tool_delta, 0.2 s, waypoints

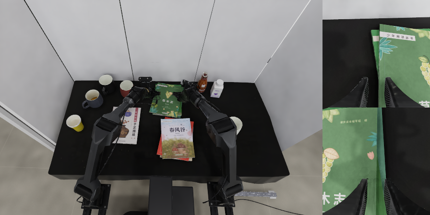R 135 927 630, -11 88 46, 95 23 -22, 19. L -44 925 673, 30 77 57, 95 -21 -21, 19. Camera 970, 1 85 52, 100 -1 0

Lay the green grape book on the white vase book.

R490503515500498500499 L480499514499497500499
